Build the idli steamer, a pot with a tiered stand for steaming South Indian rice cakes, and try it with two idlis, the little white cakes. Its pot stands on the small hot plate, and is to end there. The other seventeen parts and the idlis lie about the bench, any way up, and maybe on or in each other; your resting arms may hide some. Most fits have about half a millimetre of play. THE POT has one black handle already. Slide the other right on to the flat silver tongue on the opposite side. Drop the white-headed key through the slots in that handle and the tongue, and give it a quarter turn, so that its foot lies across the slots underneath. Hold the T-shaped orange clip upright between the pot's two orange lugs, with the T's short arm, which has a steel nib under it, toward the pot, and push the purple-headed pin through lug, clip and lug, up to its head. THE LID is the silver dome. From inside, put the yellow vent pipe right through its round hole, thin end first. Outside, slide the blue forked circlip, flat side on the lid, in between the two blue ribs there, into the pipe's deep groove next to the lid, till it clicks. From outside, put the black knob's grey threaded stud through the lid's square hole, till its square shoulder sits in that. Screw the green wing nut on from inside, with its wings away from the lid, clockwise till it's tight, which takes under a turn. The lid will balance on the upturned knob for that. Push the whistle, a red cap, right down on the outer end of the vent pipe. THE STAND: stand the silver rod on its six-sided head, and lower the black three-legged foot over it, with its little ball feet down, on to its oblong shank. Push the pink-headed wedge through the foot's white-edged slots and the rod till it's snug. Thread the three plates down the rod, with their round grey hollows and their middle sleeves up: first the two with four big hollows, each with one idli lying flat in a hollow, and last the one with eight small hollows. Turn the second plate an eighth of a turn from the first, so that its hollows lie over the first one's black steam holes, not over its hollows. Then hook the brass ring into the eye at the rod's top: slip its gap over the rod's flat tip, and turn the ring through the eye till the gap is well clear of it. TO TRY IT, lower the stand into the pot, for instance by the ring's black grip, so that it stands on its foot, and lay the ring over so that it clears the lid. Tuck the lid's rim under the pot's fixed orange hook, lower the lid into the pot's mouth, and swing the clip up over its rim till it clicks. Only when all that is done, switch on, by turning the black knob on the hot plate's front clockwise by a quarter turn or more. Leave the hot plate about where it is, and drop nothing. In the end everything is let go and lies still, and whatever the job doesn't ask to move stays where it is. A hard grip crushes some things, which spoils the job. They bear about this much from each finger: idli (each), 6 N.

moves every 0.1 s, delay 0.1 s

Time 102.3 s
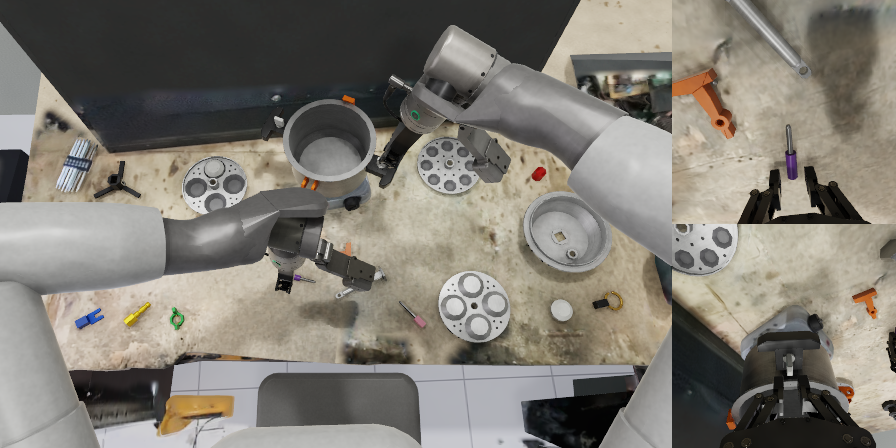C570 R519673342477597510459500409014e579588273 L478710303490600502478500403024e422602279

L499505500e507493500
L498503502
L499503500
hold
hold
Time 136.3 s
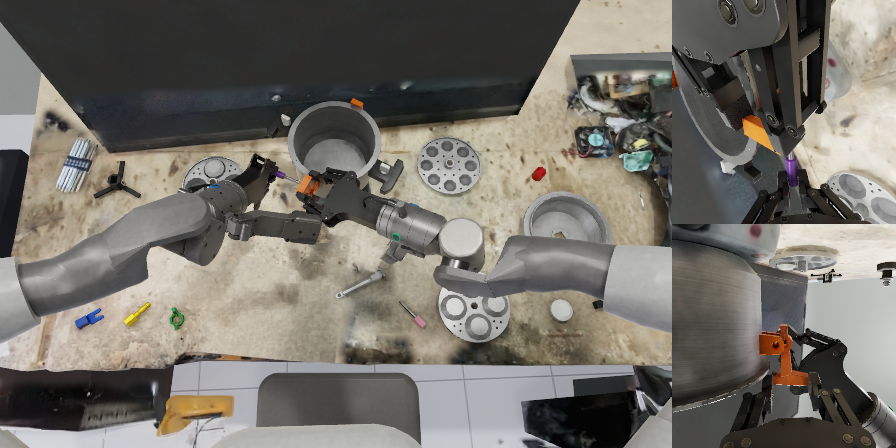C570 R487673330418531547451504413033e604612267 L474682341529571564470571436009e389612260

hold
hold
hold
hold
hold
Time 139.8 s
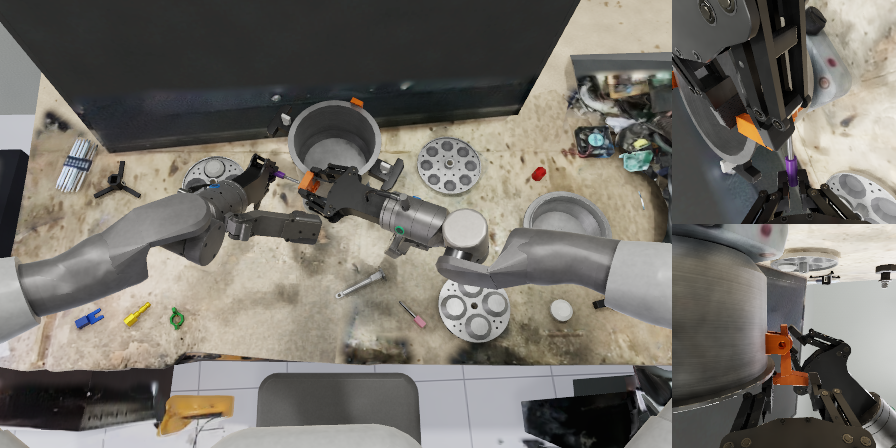C570 R488673333418532547452505413033e604612267 L474682341529571564470571436009e389612260

R499500499500500499490
R499500498
R499500497
R499500498500501499490
R499500498
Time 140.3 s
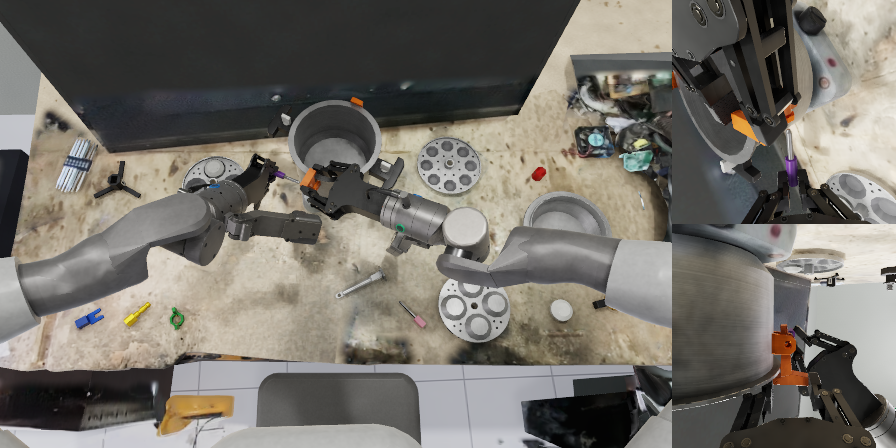C570 R488673333419533548451506413033e604611267 L474682341529571564470571436009e389612260

R499500498
hold
hold
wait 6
R499500499
hold
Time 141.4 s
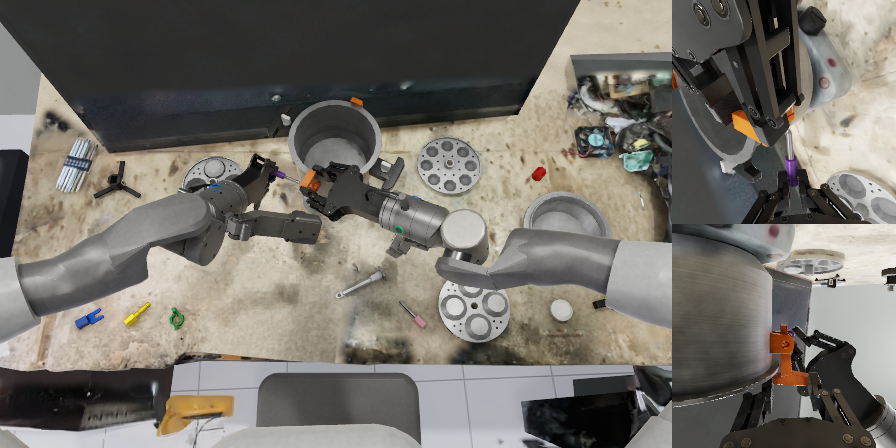C570 R488673333419533548450506413033e604611267 L474682341529571564470571436009e389612260

hold
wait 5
L501500500500501500492
L502500501500502500492
L502500502500503501492
L502500502500503501492
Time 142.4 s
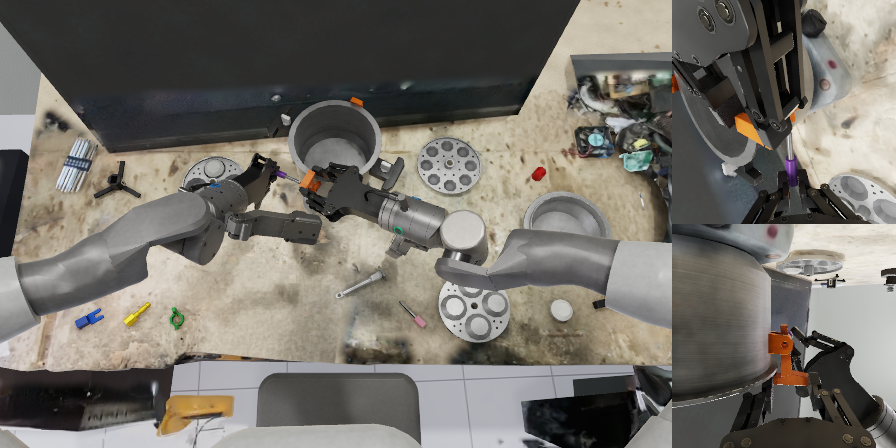C570 R488673333419533548450506413033e604611267 L474682342531571564469571436009e389611260

L503499502500503500492
L503500501500503500492
L502500500
L502500499
hold
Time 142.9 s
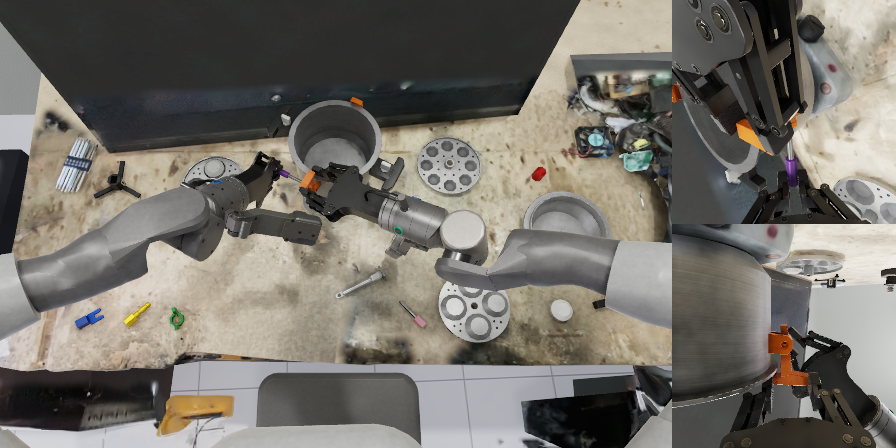C570 R488673333419533548450506413033e604611267 L476682342533571563466571438009e389611260

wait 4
L501500499
L502500499
L503500498
L504500498
L504500498
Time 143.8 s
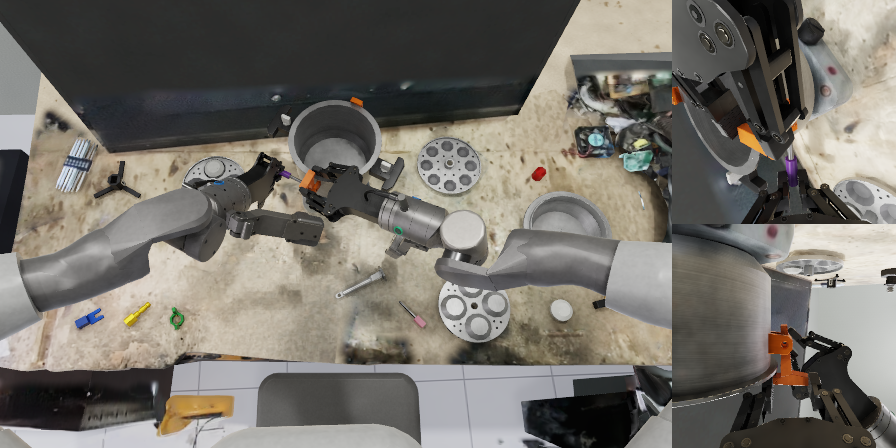C570 R488673333419533548450506413033e604611267 L477682342532571562466570438009e390611260

L504500498
L503500498
L503500498500501500492
L504501498
L504501498
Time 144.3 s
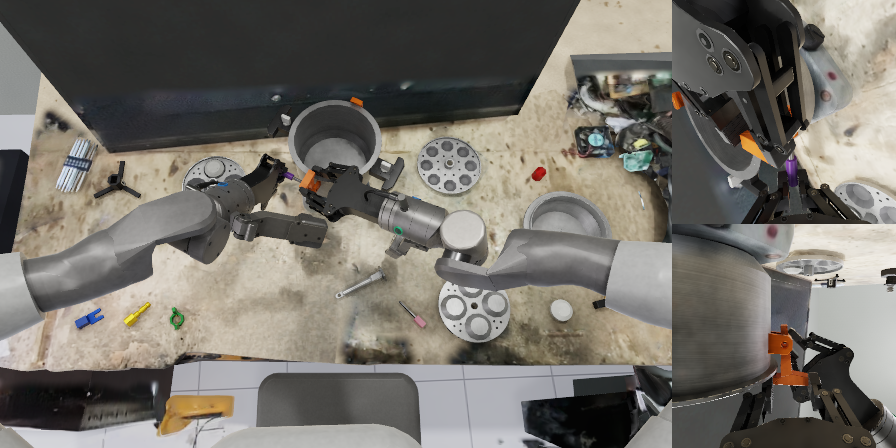C570 R488673333419533548450506413033e604611267 L478682341533571562466570438009e390611261

L503501499
L502501499
L502501499
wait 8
L502500499
L503500498
L505500497
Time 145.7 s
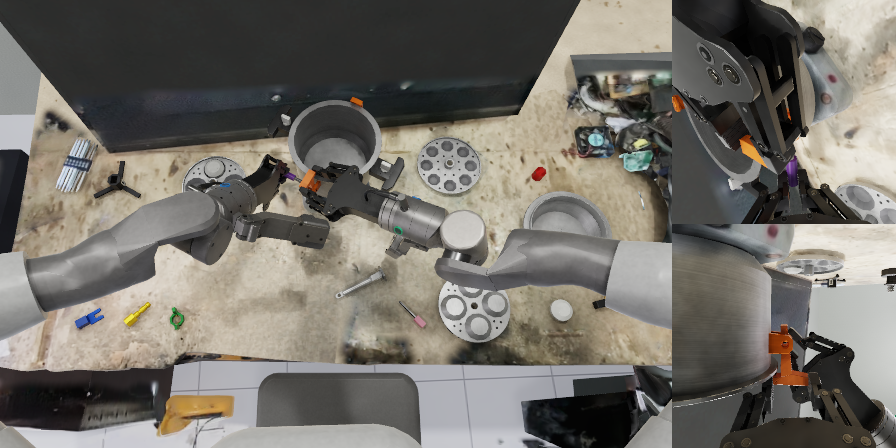C570 R488673333419533549450506413033e604611267 L478682341532571563466570438009e391611262

L506500496
L507500496
L506501496
L503501498
L503500498
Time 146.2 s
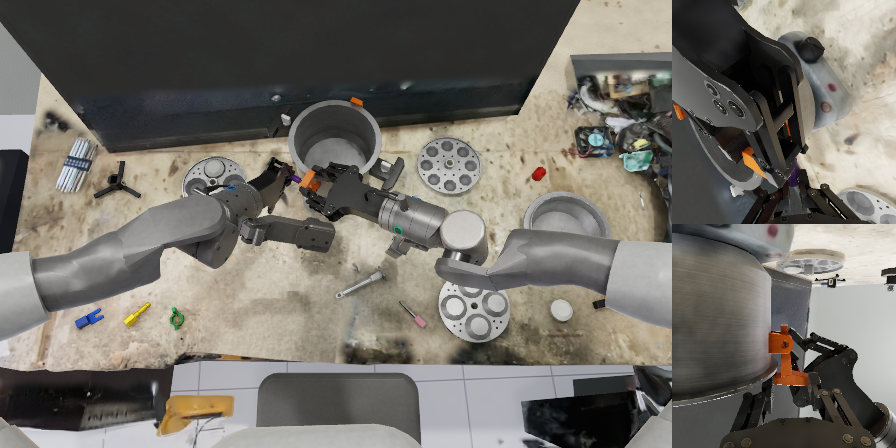C570 R488673333419533549450506413033e604611267 L481682339533571562465571438009e391611263

L502500498
hold
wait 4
L501501499
hold
L502501498
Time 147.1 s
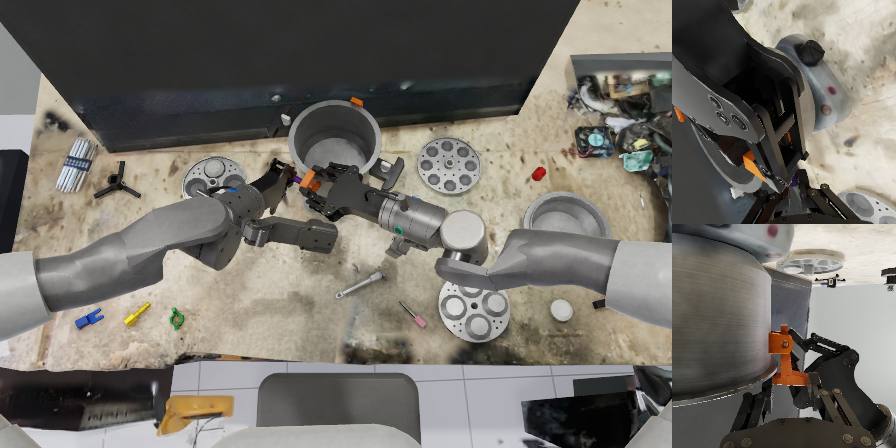C570 R488673333419533549450506413033e604611267 L481682339533571562466571438009e392611263

L503501498
L504501498
L504500498
L502500498
L502501499
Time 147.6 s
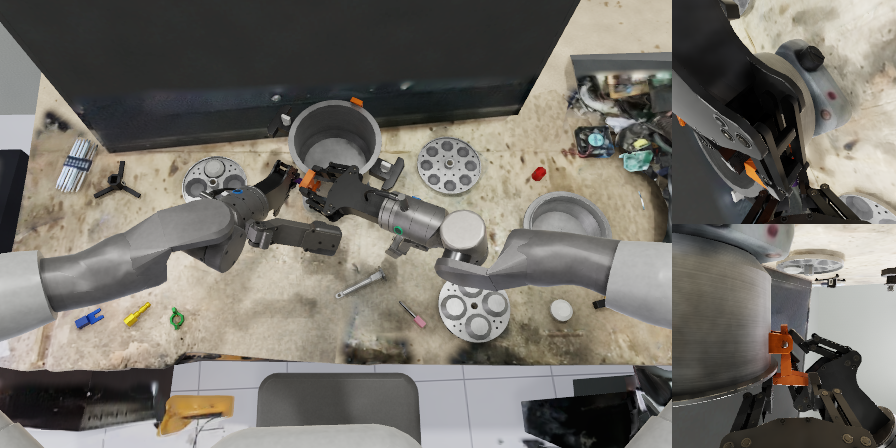C570 R488673333419533549450506413033e604611267 L483682338533571562466570438009e393611264

L503501499
L503501498
L502500499
L502501499
L502501499
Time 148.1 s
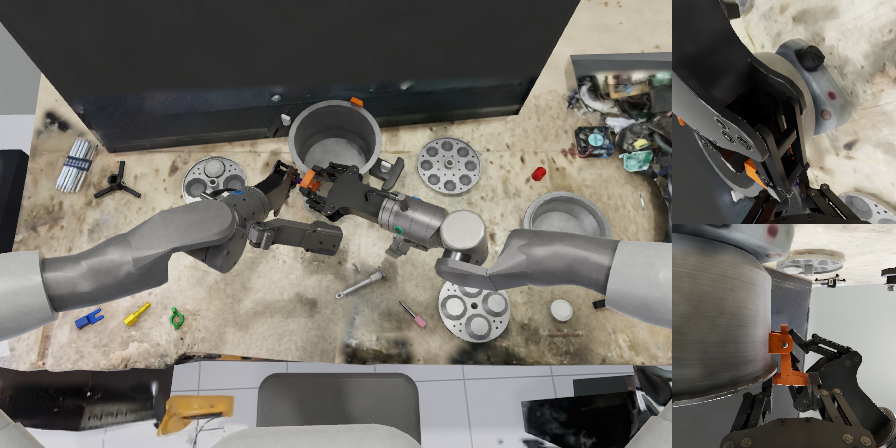C570 R488673333419533549450506413033e604611267 L483682338532571563466570438009e393611264

L502500499
L502500499
L502501499
L502501499
L502500499
L502500499
L502501499
L502501499
L502500499
L502500499500500499514
L502500499500500499509
L502500499500501500506
L497499503
L497499503
L497500502
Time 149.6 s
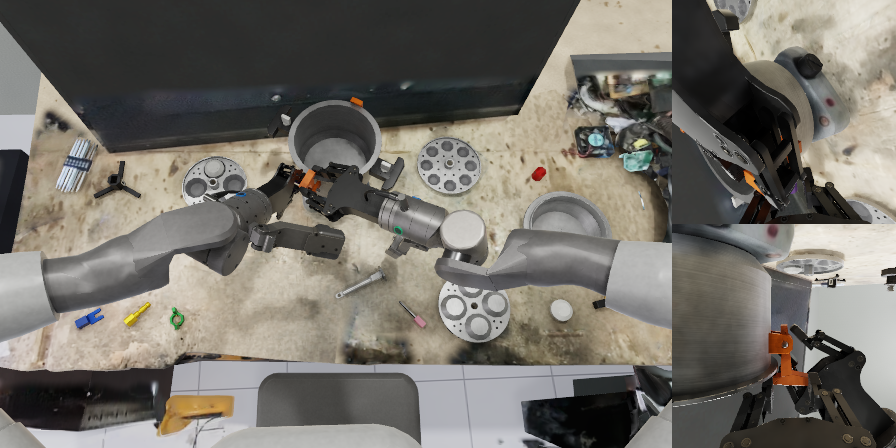C570 R488673333419533549450506413033e604611267 L484682337534571562465570438018e393611264

L497497499
L496495497
L496492493
L496490491
L496490491
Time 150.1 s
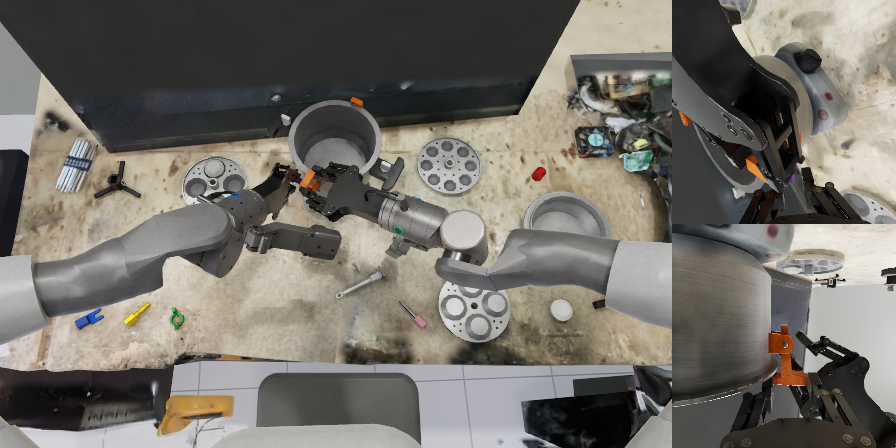C570 R488673333419533549450506413033e604611267 L482680335533571562466570438018e391610262

L497492493
L497493494
L499496496
L500498498
hold
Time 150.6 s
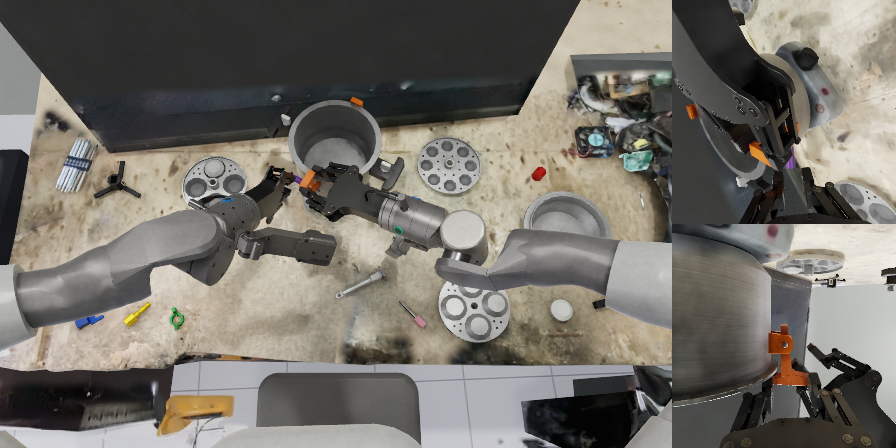C570 R488673333419533549450506413033e604611267 L481677333533571562466571438018e389609259

hold
R500500500500500500514
R500500500500500500509
R500500500500500500506
hold
hold
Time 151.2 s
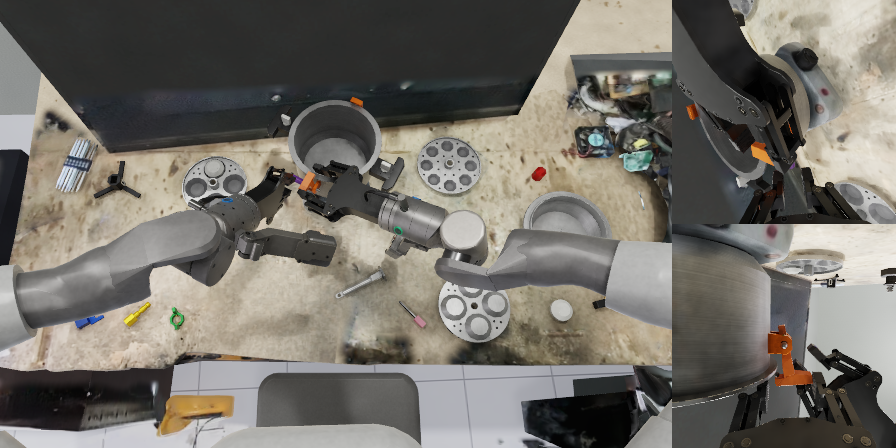C570 R488673332419533548451506413041e604611267 L481677333533571562466571438018e389609259

hold
R503499498
R506498497
R509496497
R510496497
R509496497
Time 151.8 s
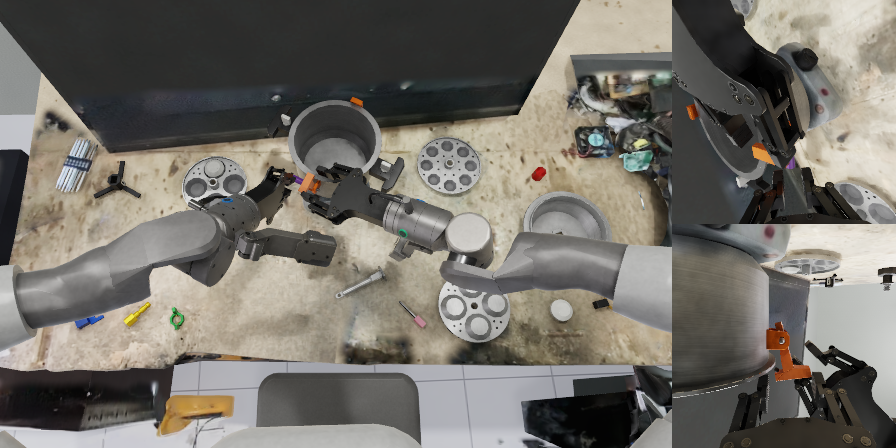C570 R490672331419533548451505413041e606610265 L481677333533571562466571438018e389609259

R508497497
R507497498
R507498498
R506498498
R506498498
